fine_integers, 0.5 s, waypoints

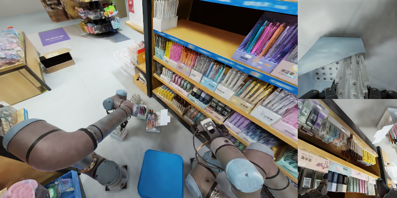R 150 -230 423, 86 -12 -50, 11 99 -5, 88. L 309 292 128, -45 23 -87, -45 -89 0, 47. Camera -129 68 966, 65 -4 -76, -9 -100 -3
15049,-22982,42273,901,20906,-1193,8758,30862,29212,12813,-28402,6768,7616,4737

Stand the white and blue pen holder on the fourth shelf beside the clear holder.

15049,-22982,42273,902,20906,-1192,8760,32302,31237,13724,-29088,5029,7800,785
